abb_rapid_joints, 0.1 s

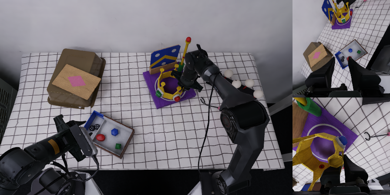R joints 17 114 -89 0 69 53, 381 -179 99, -2 2 -100, -58 -81 0, 5. L joints -37 36 -42 2 58 28, 157 188 254, 55 -35 -76, -80 -48 -36, 36. Camera 0 3 850, 41 -2 -91, -1 -100 1
T_ROB_R: MoveAbsJ [17.4,114.4,-89.4,0.0,68.8,52.6], vmax, fine, tool0;
T_ROB_R: g_MoveTo 4.8;
T_ROB_L: MoveAbsJ [-36.9,35.5,-42.0,1.8,58.3,28.2], vmax, fine, tool0;
T_ROB_L: g_MoveTo 36.4;

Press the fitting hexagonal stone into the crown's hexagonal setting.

T_ROB_R: MoveAbsJ [16.8,115.3,-90.5,-0.7,67.0,51.8], vmax, fine, tool0;
T_ROB_R: g_MoveTo 0.0;
T_ROB_L: g_MoveTo 36.5;
